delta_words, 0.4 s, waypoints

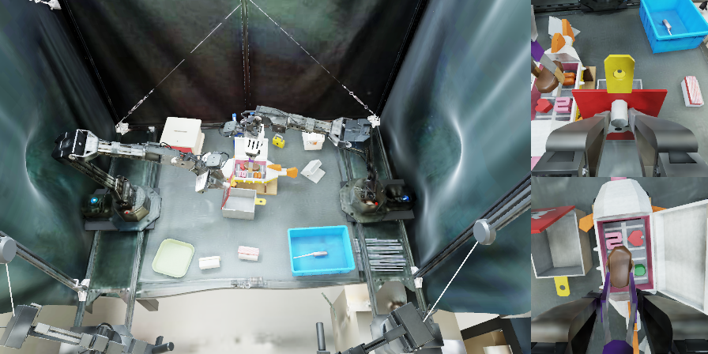R -34 1125 803, -13 99 -1, 17 4 99, 28. L -137 1157 688, 72 69 -6, -9 0 -100, 18. Camera 1340, 1 85 53, 100 -1 0

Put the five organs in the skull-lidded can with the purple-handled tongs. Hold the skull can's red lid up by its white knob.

R right 4 down 2 near 40 tipnear 7 cw 26 tipleft 6 close 14 L close 4
